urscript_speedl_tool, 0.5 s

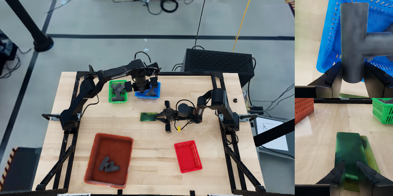R 52 1005 349, -96 28 2, 2 -1 100, 13. L -33 946 502, 2 100 1, 98 -2 18, 23. Camera 1031, 0 90 43, 100 0 0

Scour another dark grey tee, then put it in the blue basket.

speedl(in_tool([0.000, 0.000, 0.000, 0.00, 0.00, 0.00]), a=5) # right
rq_move(216) # right
speedl(in_tool([-0.002, -0.002, 0.064, 0.03, -0.02, 0.00]), a=5) # left
rq_move(140) # left
